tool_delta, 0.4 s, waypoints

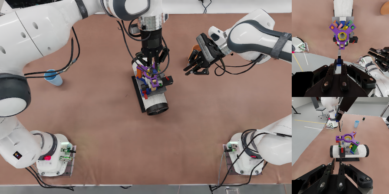R 192 718 399, -62 77 -18, -28 0 96, 17. L 31 630 360, 8 90 -43, 95 6 30, 15. Camera 1038, 0 94 35, 100 0 0

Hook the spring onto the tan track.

R500500500500500500499 L502508522496494503485
